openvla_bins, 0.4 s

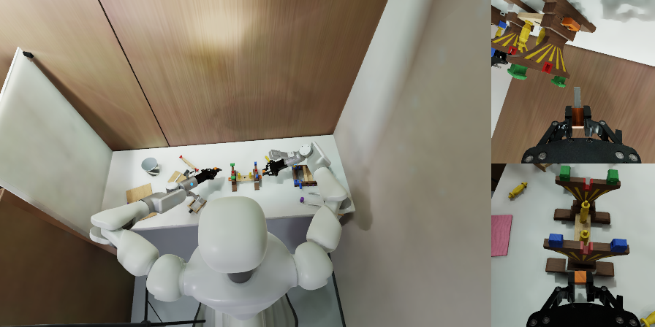R 105 43 1381, -79 38 49, -13 -87 47, 13. L -156 35 1348, 69 -38 62, -72 -28 63, 14. Camera 1298, -3 -52 -85

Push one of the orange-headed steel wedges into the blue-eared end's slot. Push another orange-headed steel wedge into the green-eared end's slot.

116 129 136 118 133 140 0 137 128 129 143 128 185 0
